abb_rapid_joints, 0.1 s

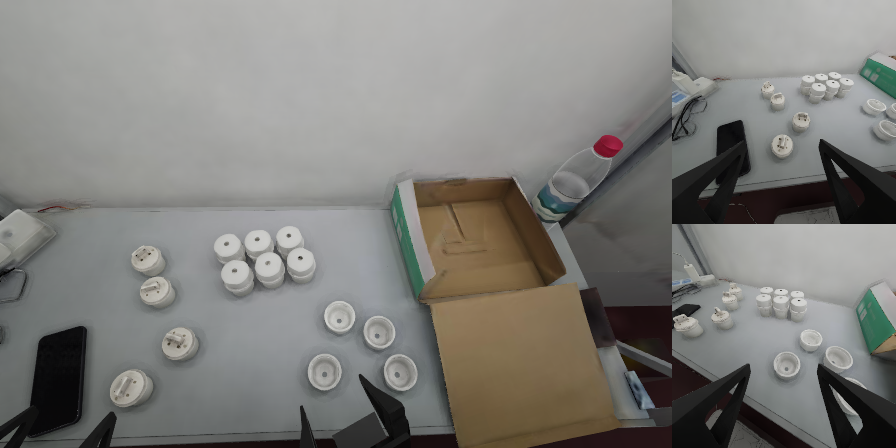R joints 33 -43 28 128 -24 -11 -21, 328 -116 96, 83 37 -42, 41 -91 0, 80. L joints -39 49 -26 -135 31 6 -42, 312 181 133, 91 -10 -41, -11 -99 0, 89. Camera 291 -103 565, 54 -4 -84, -3 -100 3
T_ROB_R: MoveAbsJ [33.0,-43.3,27.6,128.2,-23.7,-10.8,-20.6], vmax, fine, tool0;
T_ROB_R: g_MoveTo 79.6;
T_ROB_L: MoveAbsJ [-38.8,48.6,-26.0,-135.2,31.2,5.8,-41.8], vmax, fine, tool0;
T_ROB_L: g_MoveTo 88.6;

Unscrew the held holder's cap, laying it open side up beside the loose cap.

T_ROB_R: MoveAbsJ [33.4,-43.4,27.2,129.2,-23.8,-11.5,-21.2], vmax, fine, tool0;
T_ROB_R: g_MoveTo 80.7;
T_ROB_L: MoveAbsJ [-39.5,47.7,-25.2,-135.2,31.0,6.5,-41.3], vmax, fine, tool0;
T_ROB_L: g_MoveTo 89.7;
